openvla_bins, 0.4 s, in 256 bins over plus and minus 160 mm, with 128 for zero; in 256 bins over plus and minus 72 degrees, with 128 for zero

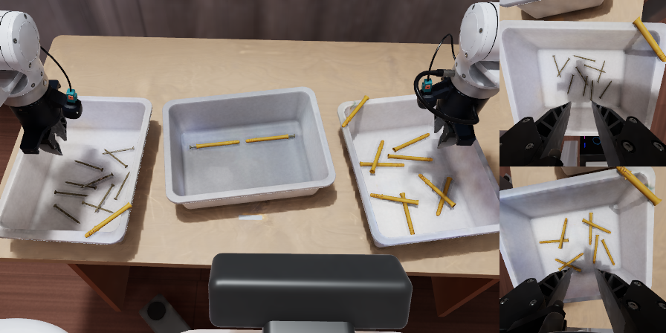R 346 -54 842, 0 51 86, 3 -86 51, 33. L -347 -39 835, 1 51 86, -4 86 -51, 31. Camera 835, 0 -51 -86

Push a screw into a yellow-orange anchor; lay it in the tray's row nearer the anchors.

127 128 162 129 130 131 74 114 153 148 128 130 130 64
